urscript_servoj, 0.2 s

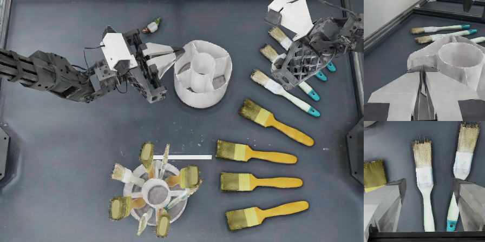R joints -38 -14 46 -2 37 5, 186 -220 109, 20 26 -95, 77 -64 -1, 47. L joints 23 25 40 1 -59 0, 203 4 111, 40 -91 -10, -91 -41 0, 0. Camera -148 -4 822, 28 0 -96, -1 -100 0
servoj([-0.6678, -0.2397, 0.8080, -0.0356, 0.6443, 0.0956]) # right
rq_move(64) # right
servoj([0.4077, 0.4350, 0.7043, 0.0186, -1.0352, -0.0021]) # left
rq_move(255) # left

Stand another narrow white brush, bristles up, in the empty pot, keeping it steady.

servoj([-0.7287, -0.1175, 0.6944, -0.0201, 0.8277, 0.0861]) # right
rq_move(68) # right
servoj([0.4020, 0.4533, 0.7226, 0.0119, -0.9949, -0.0014]) # left
